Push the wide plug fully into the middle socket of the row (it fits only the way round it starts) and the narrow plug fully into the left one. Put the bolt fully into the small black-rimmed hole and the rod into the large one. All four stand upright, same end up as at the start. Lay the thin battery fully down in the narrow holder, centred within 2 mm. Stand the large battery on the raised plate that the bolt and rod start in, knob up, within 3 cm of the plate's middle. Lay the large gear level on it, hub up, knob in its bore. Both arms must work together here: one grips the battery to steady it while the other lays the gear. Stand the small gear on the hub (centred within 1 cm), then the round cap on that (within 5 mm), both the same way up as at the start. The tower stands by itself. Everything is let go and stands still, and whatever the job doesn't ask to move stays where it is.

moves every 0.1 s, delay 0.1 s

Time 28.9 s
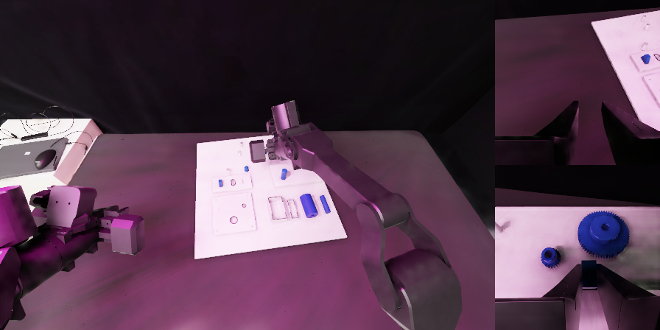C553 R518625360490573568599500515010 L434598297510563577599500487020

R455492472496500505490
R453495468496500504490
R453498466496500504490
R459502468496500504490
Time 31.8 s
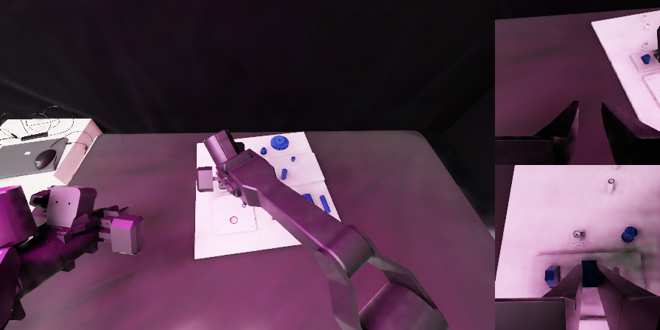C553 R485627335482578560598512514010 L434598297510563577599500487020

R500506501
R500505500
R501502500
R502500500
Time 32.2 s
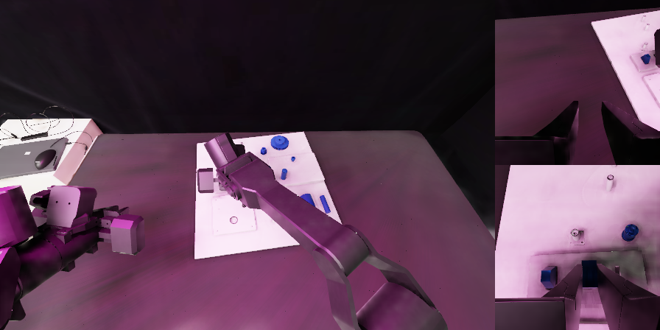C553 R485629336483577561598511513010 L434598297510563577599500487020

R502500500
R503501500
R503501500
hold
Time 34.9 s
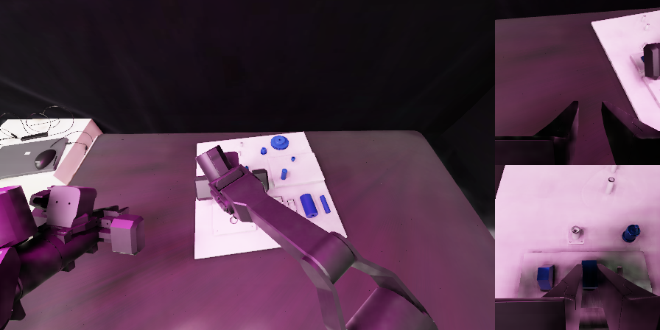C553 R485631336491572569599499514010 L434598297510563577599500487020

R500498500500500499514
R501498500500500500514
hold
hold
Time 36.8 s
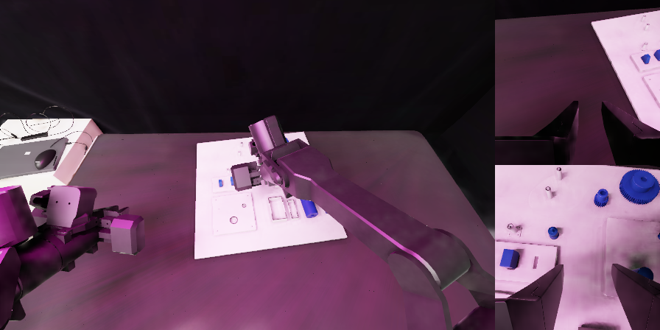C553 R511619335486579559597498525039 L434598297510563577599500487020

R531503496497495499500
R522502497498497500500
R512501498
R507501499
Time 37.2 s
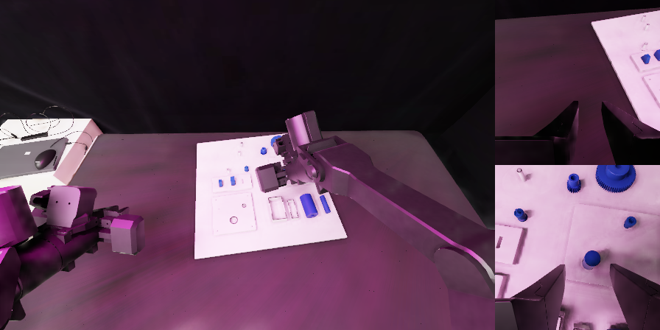C553 R523620334483581556595499531038 L434598297510563577599500487020

R502500499
hold
hold
hold
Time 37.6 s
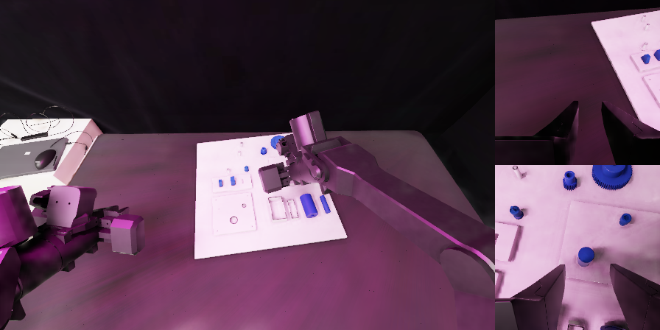C553 R524620333483582555595499531038 L434598297510563577599500487020

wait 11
R500502501
R500504502
R499508505500499501500
R498514507
R498515508
R497514508
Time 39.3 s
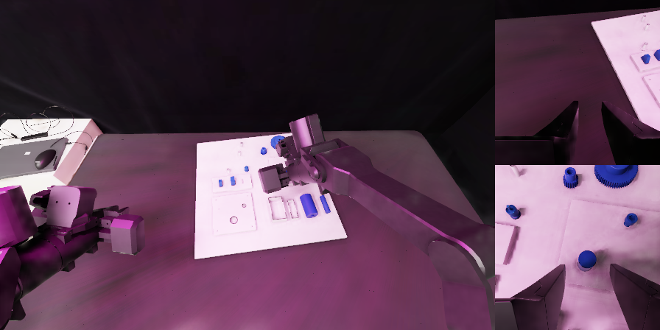C553 R523624335482581555595500532038 L434598297510563577599500487020

R498512508
R499510507
R499507504
R499505502
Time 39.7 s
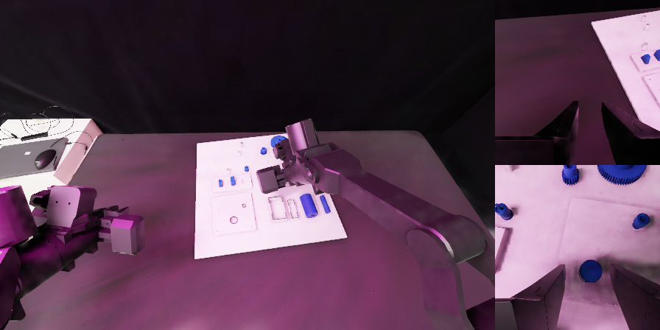C553 R522628338481582555595500532038 L434598297510563577599500487020

R500502501
hold
R500500501500500500470
R500500500500500500470
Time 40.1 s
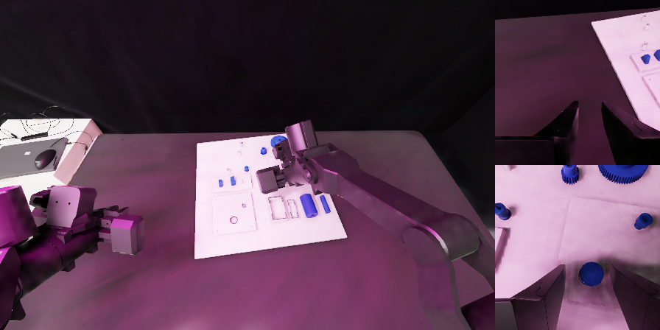C553 R522629338481581555595500532031 L434598297510563577599500487020

R500500500500500500483
R500501500500500499494
R500500500500500500494
R500500500500500500494
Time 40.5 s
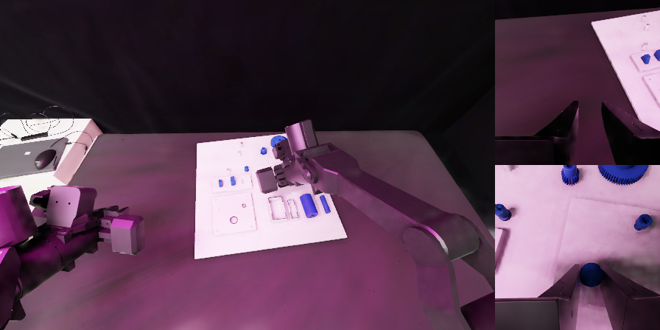C553 R522629338482581555595500532014 L434598297510563577599500487020

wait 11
R500498500
R500496500
R499489500
R499484499
R488483493500497500490
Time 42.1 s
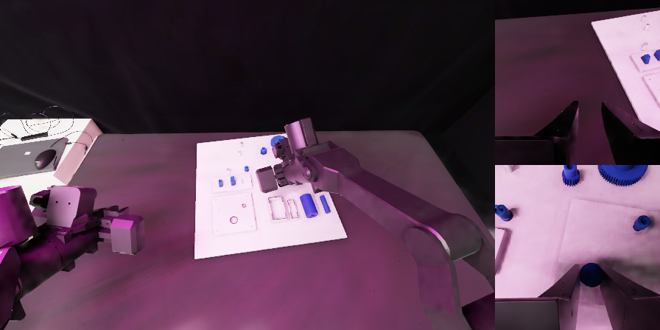C553 R522626338482582555595500532013 L434598297510563577599500487020

R477487486499495500490
R462494475497491499490
R455497468497489499490
R450500461497487498490
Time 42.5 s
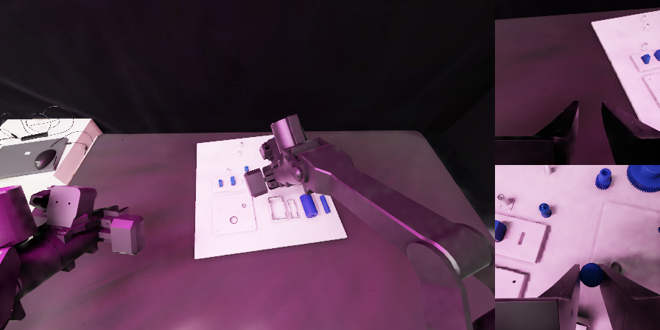C553 R509623329477584550590500543013 L434598297510563577599500487020

R452500459497487498490
R457500460497488498490
R462500461497489498490
R472501468497491498490
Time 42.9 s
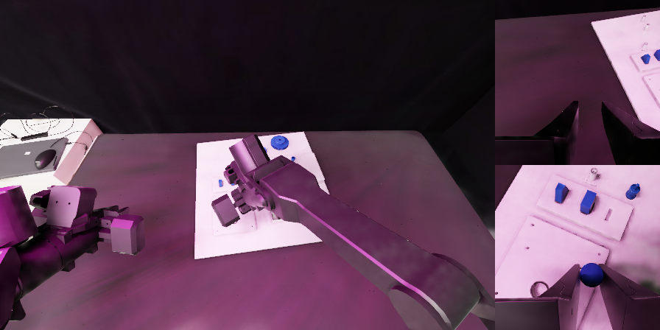C553 R493623315472586543583500556013 L434598297510563577599500487020

R479501475498493499490
R489505486499496500490
R494507493
R498506498
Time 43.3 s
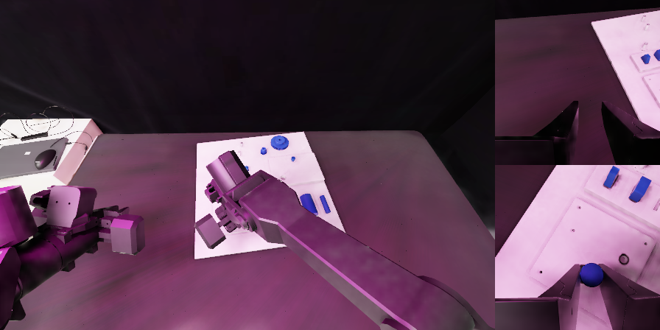C553 R486624306470587538578500563013 L434598297510563577599500487020

R500505500
R500502500
R500501500
hold
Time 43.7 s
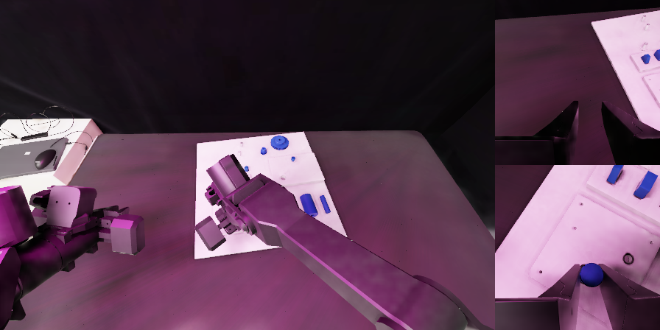C553 R486626306469587538578500563013 L434598297510563577599500487020

hold
R499501500
R499504500
R500504500
R501504500
R499502501
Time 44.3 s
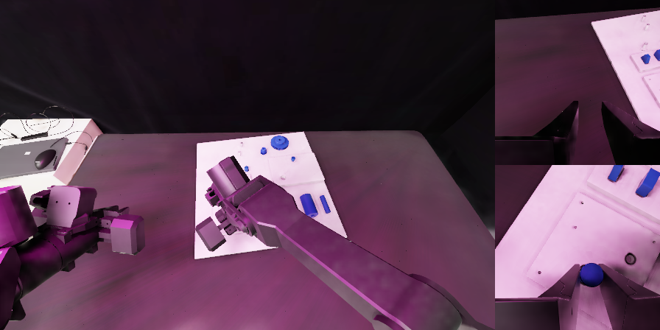C553 R485627306469587538578500563013 L434598297510563577599500487020

R499501502
R498501502
R499500502
R499500501
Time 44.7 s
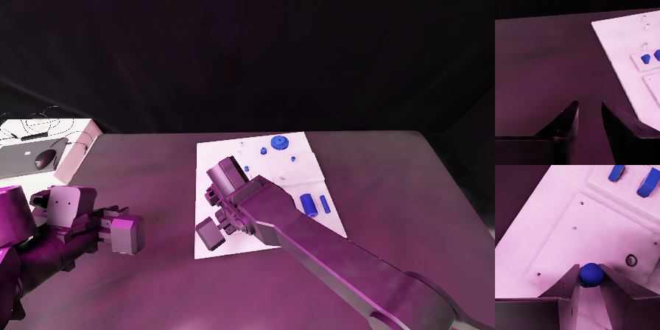C553 R485628306470587538578500563013 L434598297510563577599500487020

R498500501
R500501500504500502490
R502502499506500504490
R502502498507500505490
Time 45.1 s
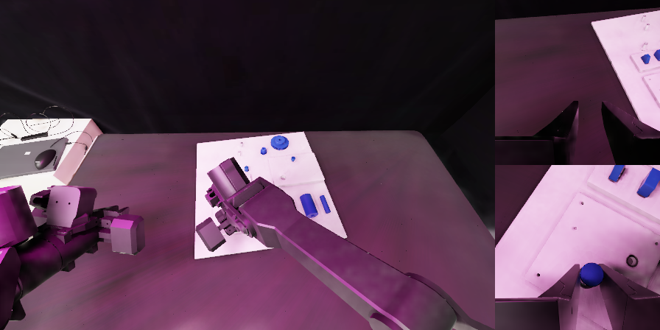C553 R485628306468586540578500563013 L434598297510563577599500487020

R502500498506500505490
R501500498504500503490
hold
hold
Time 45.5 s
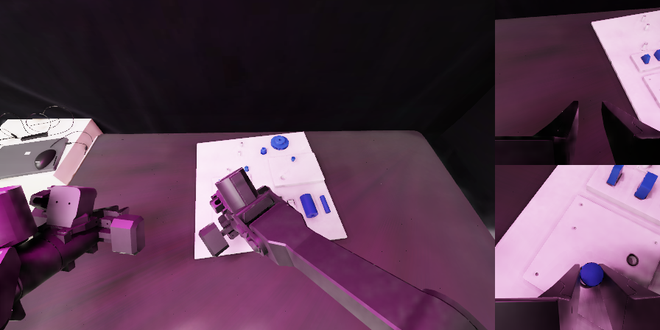C553 R486629306463581546578499563013 L434598297510563577599500487020

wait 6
R500501500
R500501500
R500503500
R500504500
R500503500
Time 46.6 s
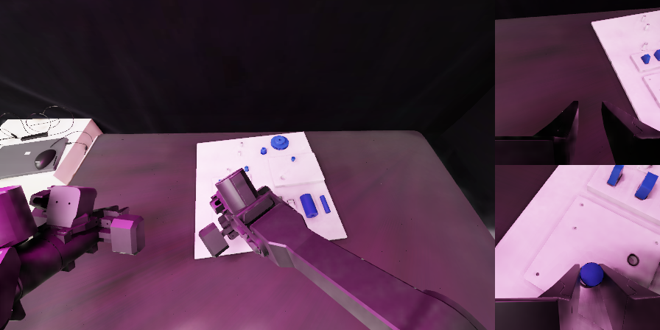C553 R485629306463581546578499563013 L434598297510563577599500487020

hold
R500501499499500499514
R500499499499500499514
R500498500500500500514
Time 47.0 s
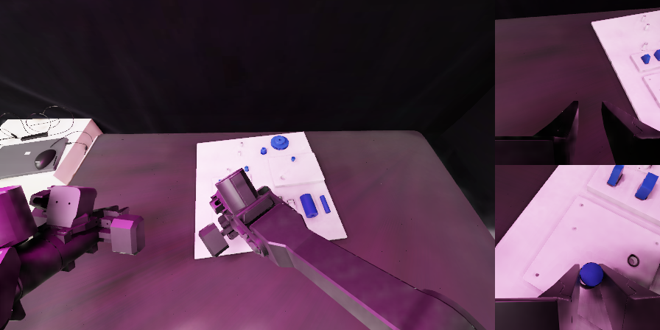C553 R486629305464581546578499563030 L434598297510563577599500487020

hold
hold
hold
hold
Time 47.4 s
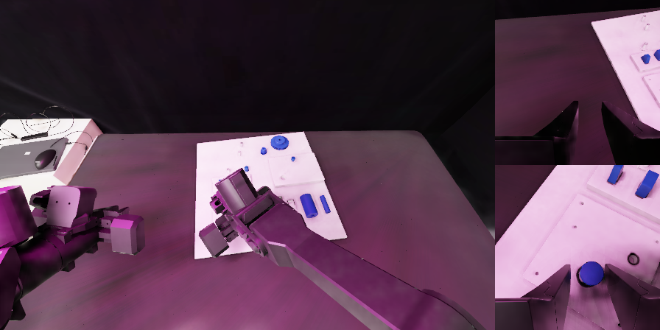C553 R486629305464581546578499563029 L434598297510563577599500487020

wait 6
R500499499
R500496499
R501489497
R503482496
R506476499500501500500
R509473503500502500500
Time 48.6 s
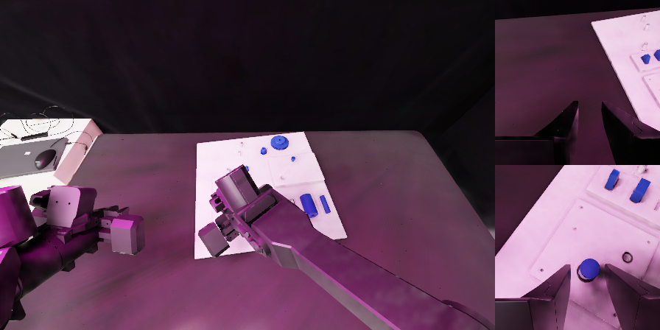C553 R487623304464581546578499563029 L434598297510563577599500487020

R519481521500506500500
R526490538500509500500
R534498548500512500505
R537500549499513500505
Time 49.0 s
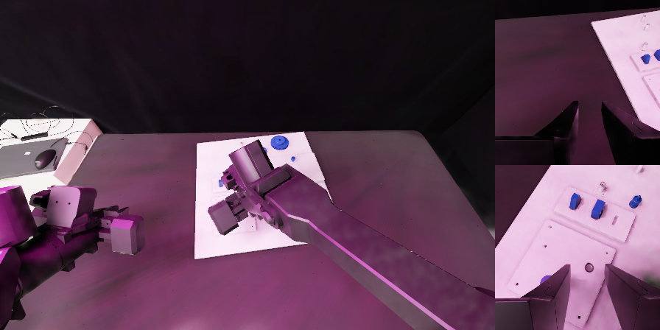C553 R495617315468581549583499555029 L434598297510563577599500487020

R542502548499513500500
R544502547500512500500
R546504543500512500500
R547504540500512500500
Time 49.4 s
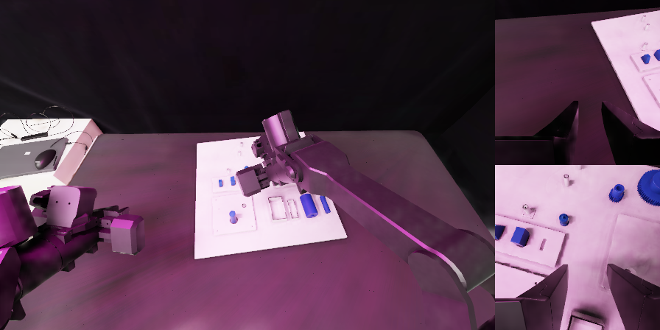C553 R511618334478581554592499539033 L434598297510563577599500487020

R543504532500510500500
R539504527500508500500
R529503519500506500500
R521502513500505500500
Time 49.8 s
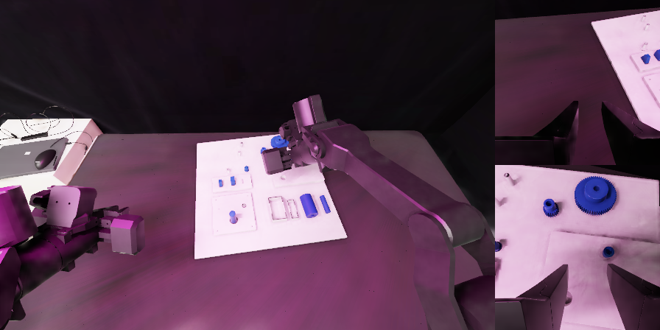C553 R528620347485581556596499527033 L434598297510563577599500487020

R511501506
R506501503
R502501501
hold
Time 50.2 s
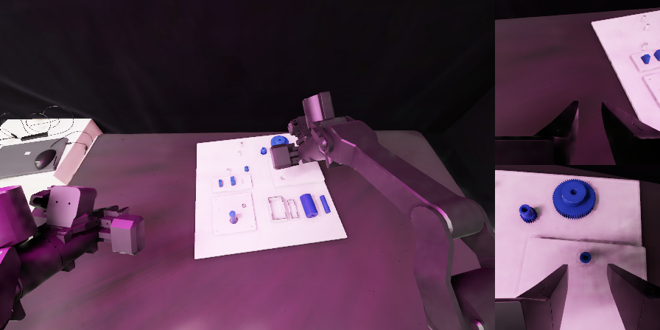C553 R533621349487581557597499523033 L434598297510563577599500487020

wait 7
R500502501
R500504502
R499509505
R498513507
R498515508
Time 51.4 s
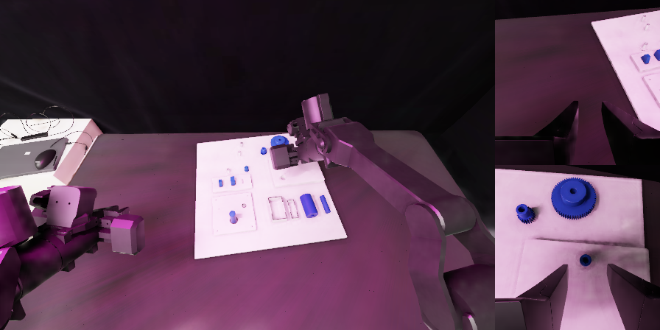C553 R532624351487581557597499523033 L434598297510563577599500487020

R498516508
R499513507
R498511506
R498507504
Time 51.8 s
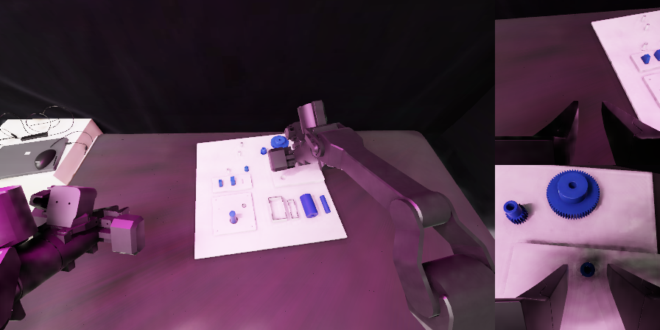C553 R532629353487582556597499523033 L434598297510563577599500487020

R500504503
R500502501
hold
R500500500499501500473
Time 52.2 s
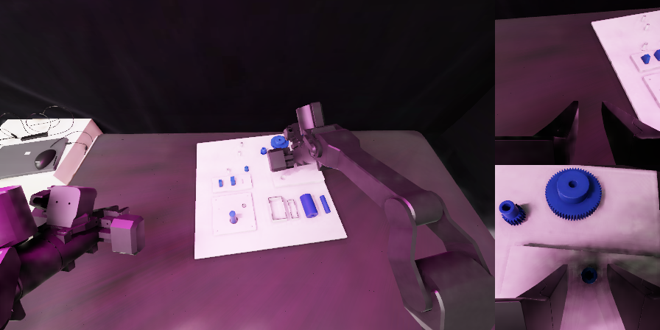C553 R531630354487581557597499523033 L434598297510563577599500487020

R500500500499501500473
R500500500500500500486
hold
hold
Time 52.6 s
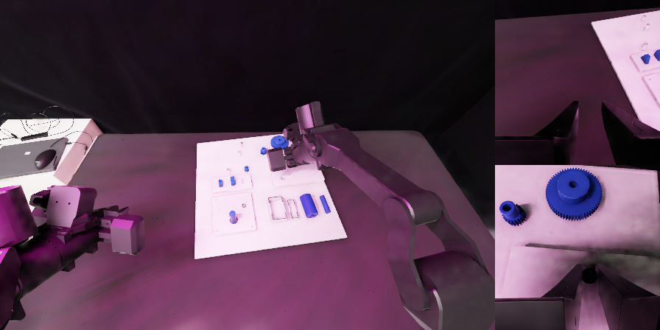C553 R531630354487582556597499523010 L434598297510563577599500487020

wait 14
R500498500
R500496500
R500491500
R499485500
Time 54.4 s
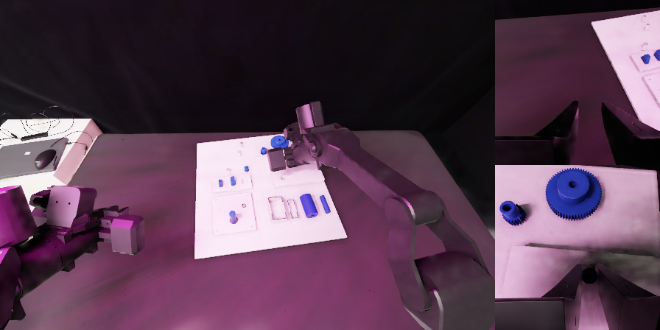C553 R531630354487582556597499523010 L434598297510563577599500487020

R491484494499499500490
R483486489499497499490
R468492479497493499490
R459498471496491499490
